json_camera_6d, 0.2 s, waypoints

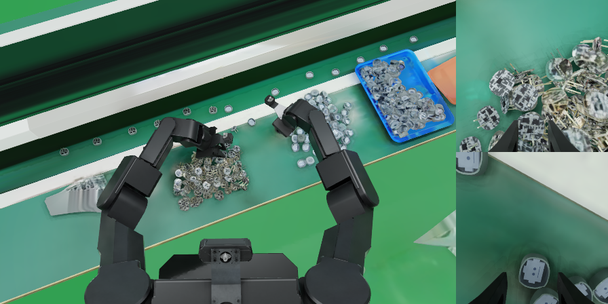R 187 -89 1310, -18 19 97, 66 -71 26, 39. L -19 1 1250, 59 35 72, -12 93 -35, 23. Camera 1226, 0 -35 -94
{"right": {"position": [0.187, -0.089, 1.310], "rotation": [-0.732, -0.681, 0.002, 0.658, -0.706, 0.260], "gripper": 0.039}, "left": {"position": [-0.019, 0.001, 1.250], "rotation": [0.795, -0.119, -0.594, -0.123, 0.928, -0.351], "gripper": 0.023}}

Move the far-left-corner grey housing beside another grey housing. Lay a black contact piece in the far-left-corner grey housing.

{"right": {"position": [0.190, -0.090, 1.311], "rotation": [-0.726, -0.687, 0.012, 0.666, -0.699, 0.260], "gripper": 0.038}, "left": {"position": [-0.020, -0.001, 1.253], "rotation": [0.798, -0.124, -0.590, -0.114, 0.930, -0.349], "gripper": 0.023}}
